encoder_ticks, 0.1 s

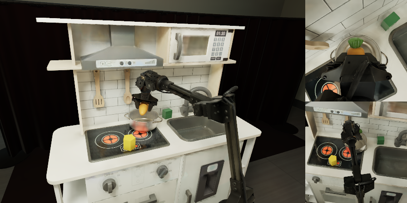R joints 17 20 -22 -16 70 52, 428 87 94, 43 -13 -89, -51 -85 -12, 37. Camera -206 335 403, 84 -38 -39, -39 -92 4
2240,2271,1795,1864,2848,2635,37

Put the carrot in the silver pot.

2247,2284,1771,1857,2860,2643,26
